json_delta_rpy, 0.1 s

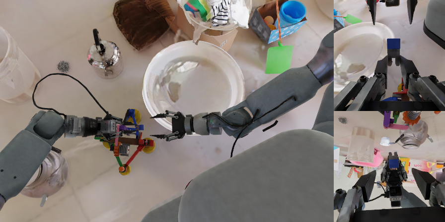R 325 22 366, 44 82 -35, -90 41 -17, 62. L 355 79 336, -28 -82 -49, -89 41 -18, 19. Camera 110 68 1198, 28 -14 -95, -44 -90 0

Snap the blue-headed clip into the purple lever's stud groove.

{"right": {"position": {"x": 2.8, "y": 5.6, "z": -2.2}, "rotation": {"roll": -0.1, "pitch": 0.2, "yaw": 0.0}, "grip": 0.37}, "left": {"grip": 0.00}}
